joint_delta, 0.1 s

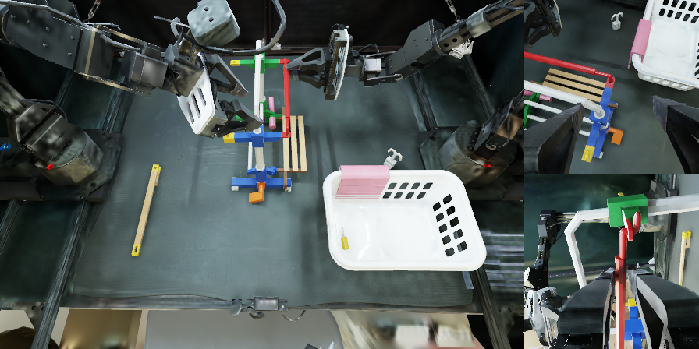R joints -32 1 54 144 60 -65, 118 -48 211, 0 100 0, -8 0 -100, 9. L joints -23 -8 10 40 54 -59, -70 27 307, 25 -73 -63, -94 -34 2, 59. Camera -399 -5 674, 50 2 -87, 1 -100 -2

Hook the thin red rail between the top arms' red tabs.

R502502501501502473491 L500500500500500500501
